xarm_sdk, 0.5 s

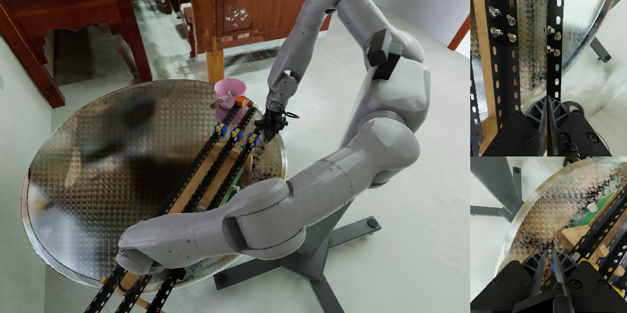R 314 -77 119, 5 33 -94, 70 66 27, 11. L 389 527 103, -1 -6 -100, -100 -2 1, 2. Camera 120 640 940, 26 -56 -78, -91 -42 0
right.set_servo_cartesian([314.3, -76.5, 119.1, 164.1, -11.7, 136.6])
right.set_gripper_position(109)
left.set_servo_cartesian([389.4, 527.3, 103.5, 179.5, -3.3, -88.8])
left.set_gripper_position(20)

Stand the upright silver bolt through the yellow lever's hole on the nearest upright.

right.set_servo_cartesian([334.8, -77.8, 149.3, 160.5, -29.8, 126.1])
right.set_gripper_position(0)
left.set_servo_cartesian([389.4, 527.1, 103.4, 179.5, -3.3, -88.8])
left.set_gripper_position(0)
